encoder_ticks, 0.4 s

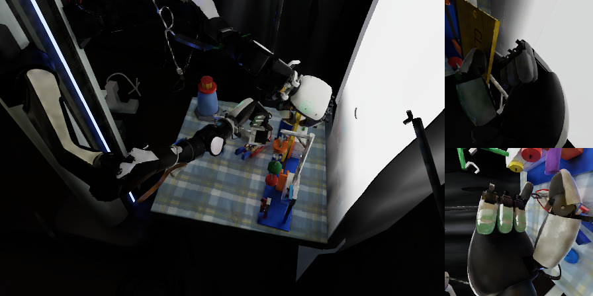R joints -29 -85 71 -36 19 -109, 520 47 96, 55 11 -83, -8 -98 -18, 33, tips 49 107 69, 59 56 80, 27 85 -4, 45 78 -12, 57 81 -32. L joints -6 -106 99 51 56 22, 590 0 217, -4 -25 -97, 100 -8 -2, 6, tips 38 -89 70, 39 -60 75, 18 -76 6, 34 -76 -8, 48 -75 -21. Camera 505 -573 815, -13 59 -79, 98 21 0
1721,1080,2854,1634,2270,809,33,49,107,69,59,56,80,27,85,-4,45,78,-12,57,81,-32,1978,846,3179,2625,2684,2303,6,38,-89,70,39,-60,75,18,-76,6,34,-76,-8,48,-75,-21

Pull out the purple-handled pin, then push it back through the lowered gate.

1719,1064,2891,1587,2286,858,39,49,106,69,59,56,80,27,85,-4,45,78,-12,57,81,-32,1978,846,3179,2625,2684,2303,0,38,-89,70,39,-60,75,18,-76,6,34,-76,-8,48,-75,-21
